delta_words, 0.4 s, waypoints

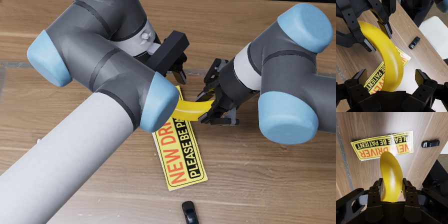R 73 754 323, -43 90 -5, 10 0 -99, 33. L 0 750 344, 35 90 -26, -60 0 -80, 85. Camera 1025, 0 92 38, 100 0 0

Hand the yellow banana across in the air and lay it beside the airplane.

R up 2 tipaway 0 close 33 L left 1 down 2 near 3 tipaway 0
